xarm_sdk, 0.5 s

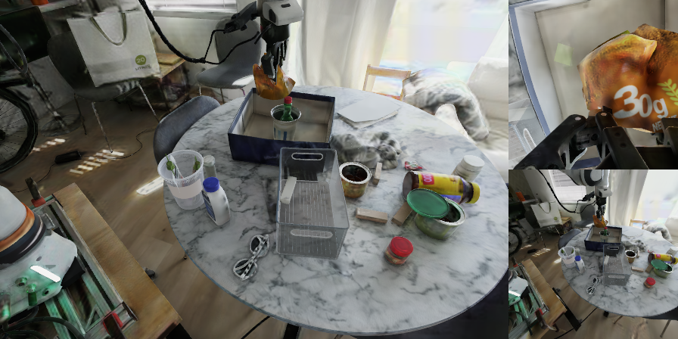R 708 -102 249, 8 7 -99, 95 31 9, 35. Camera 154 -572 571, 50 53 -69, 69 -72 -5
arm.set_servo_cartesian([707.8, -102.4, 249.4, 174.6, -2.3, 108.5])
arm.set_gripper_position(336)

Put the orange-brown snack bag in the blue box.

arm.set_servo_cartesian([741.3, -46.6, 259.8, 174.1, -4.5, 104.8])
arm.set_gripper_position(3)
